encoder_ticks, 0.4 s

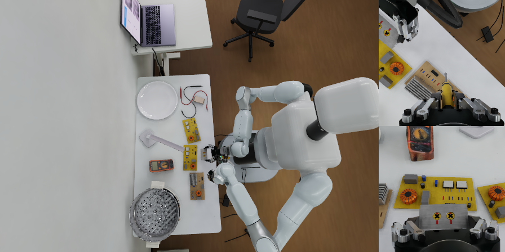R joints -35 70 -47 103 75 -9 80, 433 16 61, 68 0 -73, -1 -100 -1, 80. L joints -15 -42 64 -114 24 21 84, 413 185 171, 17 15 -97, -69 73 0, 17. Camera 544 132 1452, -1 -23 -97, -100 6 0
1653,2841,1508,3224,2896,1946,2963,80,1873,1565,2771,752,2320,2293,3006,17

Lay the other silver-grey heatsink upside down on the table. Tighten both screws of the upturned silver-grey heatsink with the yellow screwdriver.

1617,2883,1511,3139,2864,1965,2919,66,1829,1562,2823,754,2290,2304,2978,2
